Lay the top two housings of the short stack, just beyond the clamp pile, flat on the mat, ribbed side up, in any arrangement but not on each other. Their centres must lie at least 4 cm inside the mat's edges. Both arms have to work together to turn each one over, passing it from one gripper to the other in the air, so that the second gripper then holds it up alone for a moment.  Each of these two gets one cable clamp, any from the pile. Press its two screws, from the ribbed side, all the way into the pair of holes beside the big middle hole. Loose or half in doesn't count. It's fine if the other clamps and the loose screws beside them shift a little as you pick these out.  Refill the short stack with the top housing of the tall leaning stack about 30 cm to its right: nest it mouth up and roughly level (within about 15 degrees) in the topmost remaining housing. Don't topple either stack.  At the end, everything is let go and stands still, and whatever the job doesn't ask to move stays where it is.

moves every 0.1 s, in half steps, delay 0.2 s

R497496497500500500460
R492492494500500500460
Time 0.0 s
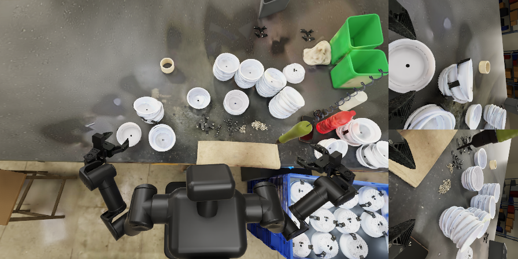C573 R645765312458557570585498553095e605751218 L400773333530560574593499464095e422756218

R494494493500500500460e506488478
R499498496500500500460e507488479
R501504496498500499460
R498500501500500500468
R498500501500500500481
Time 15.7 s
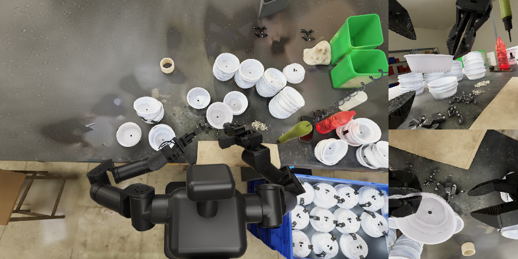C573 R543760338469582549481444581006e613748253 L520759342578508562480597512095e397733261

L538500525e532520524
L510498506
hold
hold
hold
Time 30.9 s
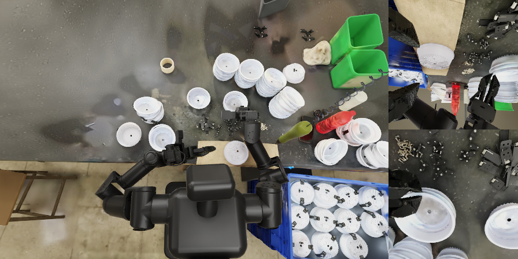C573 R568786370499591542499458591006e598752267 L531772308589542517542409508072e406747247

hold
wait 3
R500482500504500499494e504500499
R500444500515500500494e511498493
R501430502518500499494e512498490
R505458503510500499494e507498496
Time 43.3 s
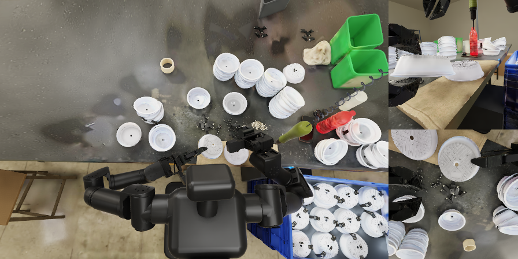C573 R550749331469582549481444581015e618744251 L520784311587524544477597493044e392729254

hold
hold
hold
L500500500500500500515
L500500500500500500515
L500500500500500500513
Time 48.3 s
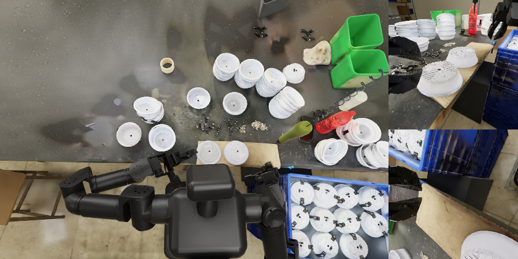C573 R613787286543586527465488593015e590735184 L506775306577553537453585477017e382708249

R580536536490490503500e572514551
R605526550493490504500e586508565
R628498566498494507500e596502577
R641464583505498509500e599494587
R642424600513500511500e596482592
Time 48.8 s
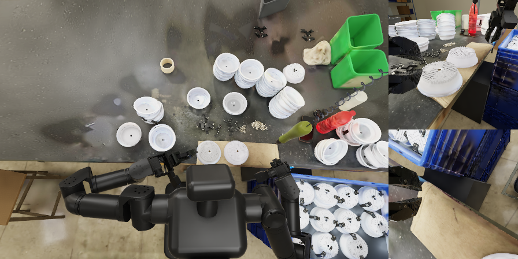C573 R629796292535591523458493590015e604736194 L506775306577553537453585477017e382708249

R629390606523502515500e587472588
R611368602529502515500e574466579
R588364588528502513500e558464567
R562382568525500510500e543468550
R539422543518500503500e525480530
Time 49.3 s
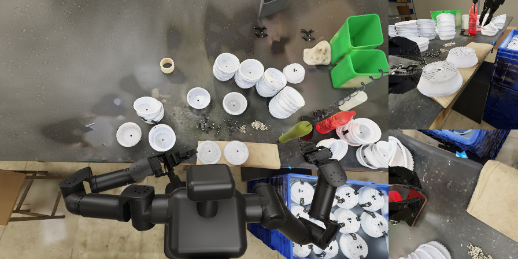C573 R658774315521590537460474588015e624731213 L506775306577553537453585477017e382708249

R517466518506500500500e510492512
R502490506
hold
hold
hold
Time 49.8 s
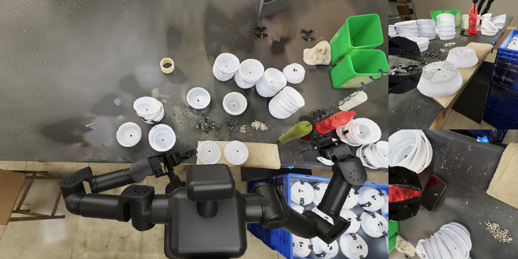C573 R665761322519587545461464585015e630727220 L506775306577553537453585477017e382708249

R498500507501502504500e499502504
R491506521503504510500e502506516
R482512538503506518500e505508534
R474514557501508527500e508508552
R468512571500510531500e510504568
R464508580499514535500e511500578
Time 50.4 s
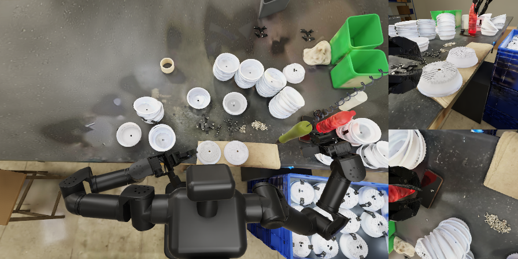C573 R662763329510588546470459586015e631728226 L506775306577553537453585477017e382708249

R463504583496516536500e511492584
R468498581492516538500e512482590
R473488574487518537500e512472590
R483480565484522533500e511462584
R492472554484522531500e511456576
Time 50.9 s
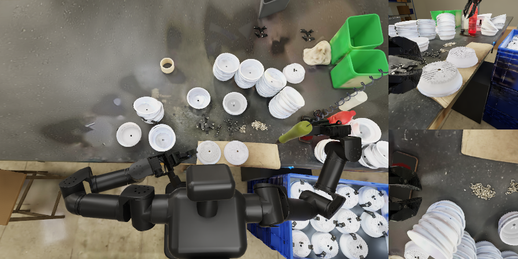C573 R654765346488591541495458591015e633726243 L506775306577553537453585477017e382708249

R504466538483524530500e510452566
R514462527484526525500e509450554
R519460517485526523500e507452542
R522462506486524518500e507456533
R523466502490520515500e504462524
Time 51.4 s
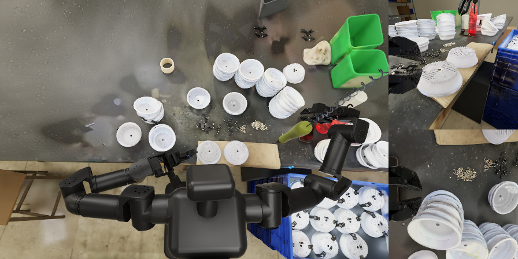C573 R653759355470590531525476594015e635716259 L506775306577553537453585477017e382708249

R518472499493516512500e504470515
R514482498495510505500e503482510
R506492500e501492504
hold
hold
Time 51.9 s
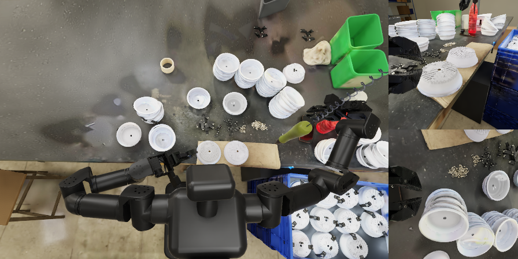C573 R657753356465589529540487591015e636709264 L506775306577553537453585477017e382708249

hold
hold
R499504502e499500504
R492510515498500501500e494498516
R484514531495498497500e489496534
R475512546495496495500e482490548
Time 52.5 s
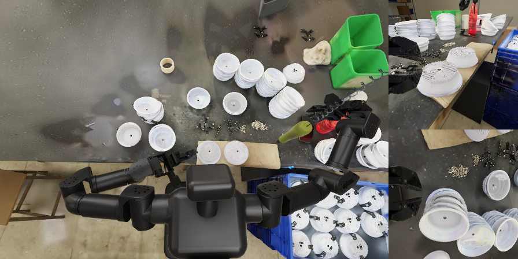C573 R657753356465589528541487590015e636708265 L506775306577553537453585477017e382708249

R472502556496496493500e479484553
R476492556497496488500e479478551
R481484553499496488500e480474547
R489480542499496488500e482476538
R495482528500498492500e488482526
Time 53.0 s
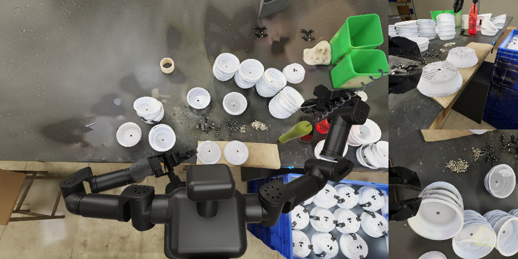C573 R652756368471593523537489592015e632705276 L506775306577553537453585477017e382708249

R495488514e495492512
R499496504
hold
hold
hold
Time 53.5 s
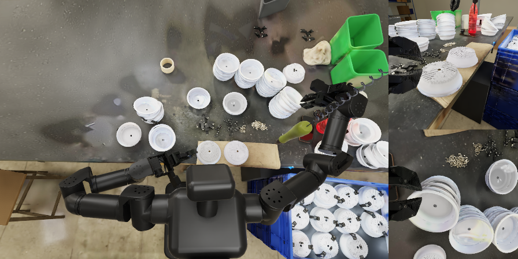C573 R652753371475594522536488592015e630703280 L506775306577553537453585477017e382708249

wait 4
R492516502e502508493
R476544504501500498500e507522481
R472554497e508528475
R485536490e504518484
R493522491
R497512497
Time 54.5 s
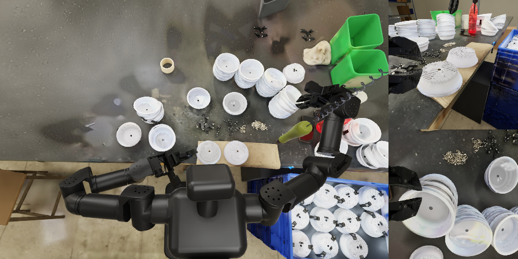C573 R648759372476594524536486592015e631705278 L506775306577553537453585477017e382708249

R498504501
hold
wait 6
R499502498500500500484
R499502498500500500484
R499502498500500500490
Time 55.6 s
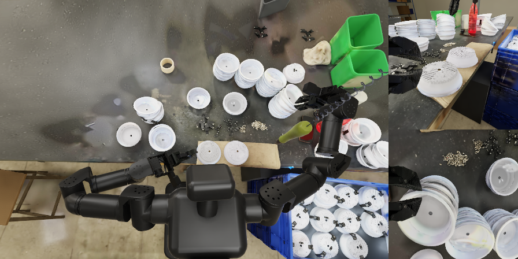C573 R647760372476594523536487592012e631706277 L506775306577553537453585477017e382708249

R501502498500500500494
R501502498500500500494
R501502498500500500494
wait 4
R507486504504502499494e501496498
R523452515511504495494e510486491
R528436519515506494494e511482489
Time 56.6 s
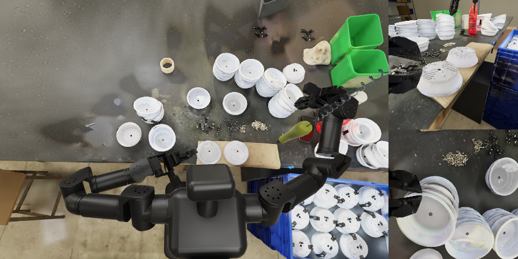C573 R647760372476594524536486592006e631706277 L506775306577553537453585477017e382708249

R519450516512504497494e508486492
R506478507506500500494
R501488504
R503492503
R503492503
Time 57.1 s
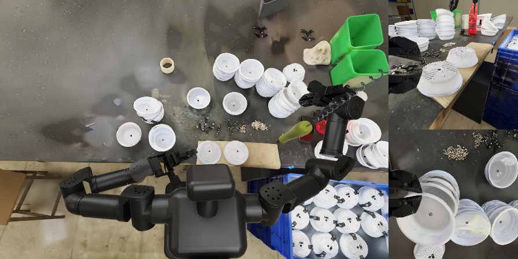C573 R651753374478593530538479590006e632704275 L506775306577553537453585477017e382708249

R503492503
R501490504
R501490504
R501490504
R501490504
R501490504
R501492504
R501494502
hold
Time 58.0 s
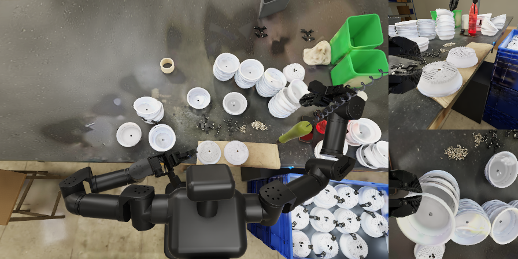C573 R651753374478593531538479590006e632704275 L506775306577553537453585477017e382708249

hold
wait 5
R497496505503494495494e501500498
R486486518512480482494e506496490
R463474533523460469494e513492480
R432470533527440462494e516488475
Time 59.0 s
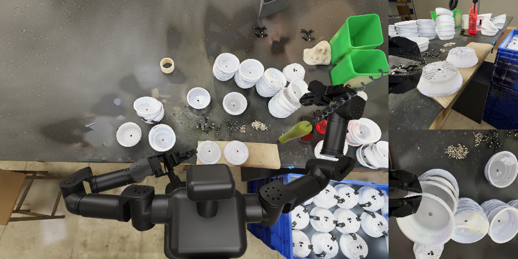C573 R650751376480592533534475591006e633703274 L506775306577553537453585477017e382708249

R401476523527430462494e517486470
R377486505524426468494e516484469
R369498482520430476494e514486469
R390506468514444484494e513488473
R427512470506464490494e508492483
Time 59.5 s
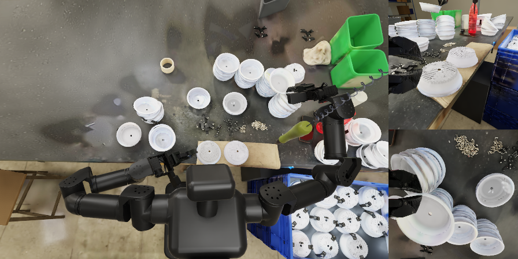C573 R623744381482586548465449579006e637700268 L506775306577553537453585477017e382708249

R475510484501486496494e503496495
R497504497
hold
hold
hold
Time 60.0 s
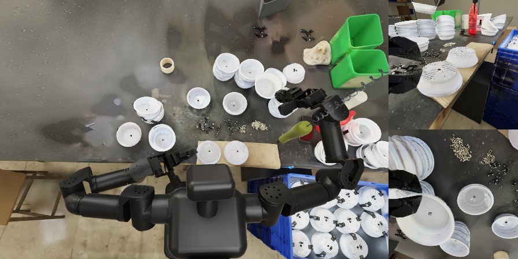C573 R614745378478586547451449571006e637701267 L506775306577553537453585477017e382708249

R485518506502494499494e494508510
R443564520504478499494e483528530
R389618520502460501494e468546550
R351648502501448504494e459556561
R352634483497450505494e457550555
R396592477495466505494e467534538
R454538490499486502494e484514517
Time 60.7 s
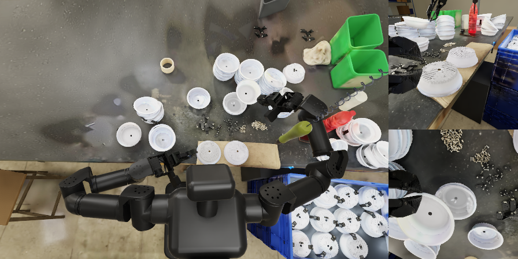C573 R588771379462584539431446548006e632708274 L506775306577553537453585477017e382708249

R492506502
hold
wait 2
R500514500e497504503
R500542500e493514504
R499554496e491516505
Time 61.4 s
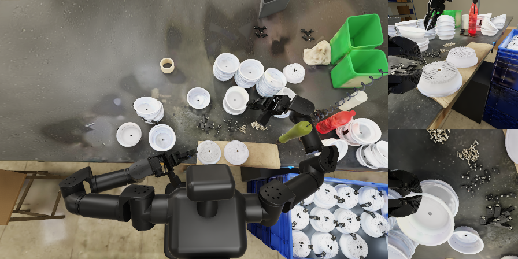C573 R582776378459583537429445544006e629711278 L506775306577553537453585477017e382708249

R498536492e494510502
R499512496
hold
hold
hold
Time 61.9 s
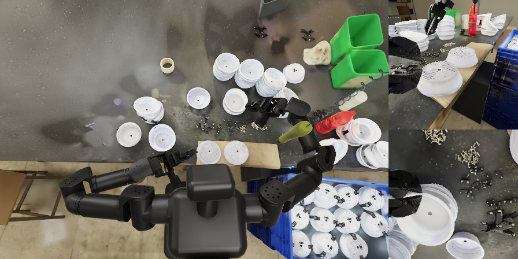C573 R582783378459583536429445544006e628713278 L506775306577553537453585477017e382708249

R500500500500500500514
R501500502500500500512
R502500499500500500510
R502500499
hold
hold
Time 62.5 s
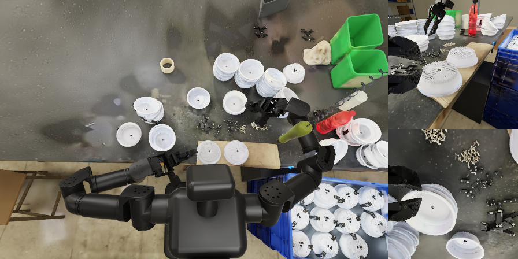C573 R582783378458583536429445544016e628713278 L506775306577553537453585477017e382708249

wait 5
R509476493e509490493
R524432481e525470477
R528416480e528466474
R518450491e516480483
R503488497
hold
